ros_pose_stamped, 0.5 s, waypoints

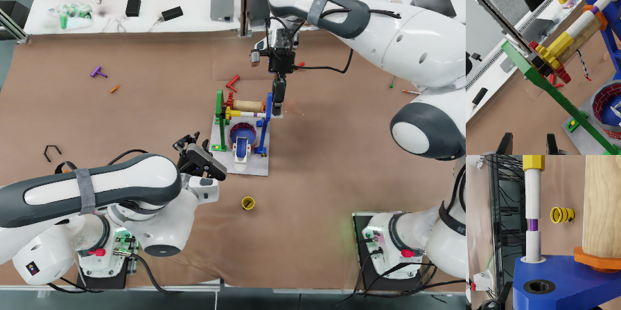R 356 -94 289, -83 8 -55, 55 -4 -83, 33. L 265 142 280, 88 -11 -46, -41 -68 -61, 31. Camera -10 28 930, 33 2 -94, 0 -100 -3
right_pose: {position: {x: 0.3558, y: -0.0942, z: 0.2886}, orientation: {x: -0.649, y: -0.596, z: 0.319, w: 0.351}}
right_gripper: {position: 0.0334}
left_pose: {position: {x: 0.2654, y: 0.1425, z: 0.2805}, orientation: {x: -0.772, y: 0.368, z: -0.493, w: 0.160}}
left_gripper: {position: 0.0306}

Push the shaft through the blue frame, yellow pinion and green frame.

right_pose: {position: {x: 0.3569, y: -0.0931, z: 0.2884}, orientation: {x: -0.649, y: -0.596, z: 0.319, w: 0.350}}
right_gripper: {position: 0.0340}
left_pose: {position: {x: 0.2654, y: 0.1424, z: 0.2806}, orientation: {x: -0.772, y: 0.368, z: -0.493, w: 0.160}}
left_gripper: {position: 0.0300}
